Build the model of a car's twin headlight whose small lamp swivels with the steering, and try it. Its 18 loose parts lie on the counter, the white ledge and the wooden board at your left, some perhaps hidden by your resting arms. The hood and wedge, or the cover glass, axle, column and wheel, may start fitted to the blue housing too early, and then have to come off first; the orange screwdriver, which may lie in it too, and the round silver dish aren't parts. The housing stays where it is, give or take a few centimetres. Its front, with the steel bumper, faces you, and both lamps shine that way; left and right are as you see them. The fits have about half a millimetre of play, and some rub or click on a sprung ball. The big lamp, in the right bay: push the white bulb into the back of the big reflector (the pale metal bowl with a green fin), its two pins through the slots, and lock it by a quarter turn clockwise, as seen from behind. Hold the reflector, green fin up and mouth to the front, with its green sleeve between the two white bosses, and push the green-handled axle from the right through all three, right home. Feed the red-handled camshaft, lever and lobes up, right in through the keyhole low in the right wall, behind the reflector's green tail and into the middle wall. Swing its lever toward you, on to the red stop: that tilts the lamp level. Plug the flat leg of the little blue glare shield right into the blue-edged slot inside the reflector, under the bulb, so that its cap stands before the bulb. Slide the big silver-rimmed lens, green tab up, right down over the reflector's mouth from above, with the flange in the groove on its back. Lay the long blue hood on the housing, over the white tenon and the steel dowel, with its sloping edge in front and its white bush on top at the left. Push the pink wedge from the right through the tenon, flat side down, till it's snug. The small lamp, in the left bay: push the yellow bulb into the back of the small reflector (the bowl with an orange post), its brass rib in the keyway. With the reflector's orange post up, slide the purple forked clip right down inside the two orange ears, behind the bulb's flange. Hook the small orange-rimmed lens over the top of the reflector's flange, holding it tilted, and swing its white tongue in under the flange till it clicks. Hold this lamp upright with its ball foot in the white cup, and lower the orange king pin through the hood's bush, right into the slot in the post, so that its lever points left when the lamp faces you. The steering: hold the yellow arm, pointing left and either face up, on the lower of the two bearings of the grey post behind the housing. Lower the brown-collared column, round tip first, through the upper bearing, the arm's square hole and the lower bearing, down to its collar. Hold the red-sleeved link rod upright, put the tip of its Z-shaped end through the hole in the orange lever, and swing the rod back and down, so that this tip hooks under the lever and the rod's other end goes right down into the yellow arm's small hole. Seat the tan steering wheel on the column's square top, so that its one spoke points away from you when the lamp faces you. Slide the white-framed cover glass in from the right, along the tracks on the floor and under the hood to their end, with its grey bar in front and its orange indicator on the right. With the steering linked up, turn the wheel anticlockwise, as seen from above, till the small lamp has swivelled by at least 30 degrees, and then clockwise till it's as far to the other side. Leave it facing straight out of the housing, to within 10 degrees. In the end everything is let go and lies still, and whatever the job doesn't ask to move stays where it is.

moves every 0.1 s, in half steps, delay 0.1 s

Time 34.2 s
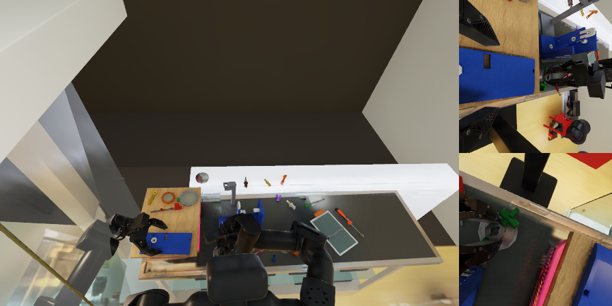C547 R494785355477597489459501591032e584725335 L434759355571570500499500400103e376715270

R502456501 L521454507484486473460
R499438502 L529430513476482461460
R497436505 L534412517472482452465
R517436508510498507490 L535404519470486448480
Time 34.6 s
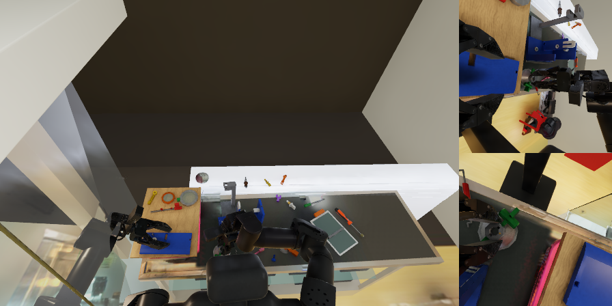C547 R495778354477597488459502591032e585722336 L439748356585552498508485401061e377716272

R538438508518498511490 L537404519470492448489
R545426512534498524490 L537404519469498449500
R536412510545496535490 L537402520469504449500e524536553
R526412505550496537490e609502415 L532416518475506457500e525536551
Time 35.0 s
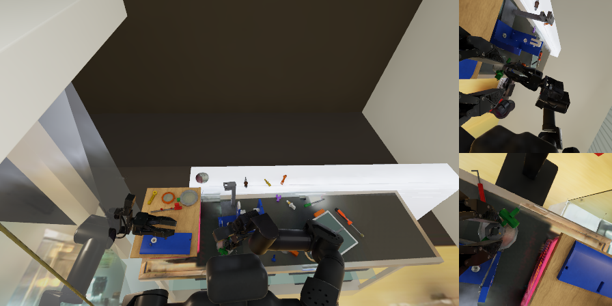C547 R501764357465594506459479589032e597720330 L447729359599516494501458409046e379720278

R518418505552496537490e599504403 L529426514483508463500
R511424501550494537490 L515460508493506481500
R507430502550496537490 L506486505
R502436501550498536490 L501496502
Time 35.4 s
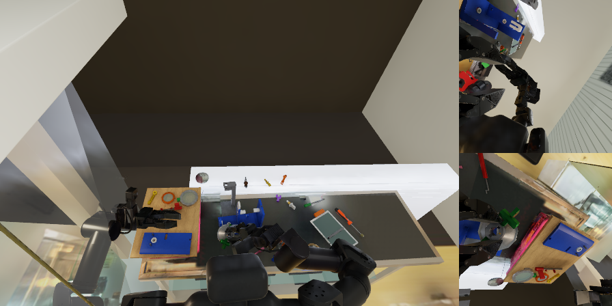C547 R502746359440570538469436570032e617719310 L451717361599495490488450414046e382725286

R498438501550496536490
R494444500550496536490
R490450501550496536490
R484456501547494534490
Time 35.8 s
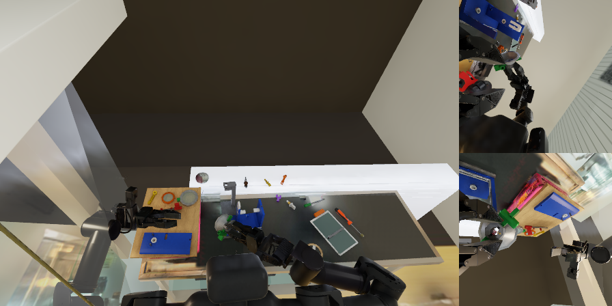C547 R500730361423530557491407536032e628714292 L451717361599495489488450414046e382725286

R480460504547496534490
R472458504548496536490
R466458504548496538490 Le493490498
R460458505551496539490e434606511 Le493490496
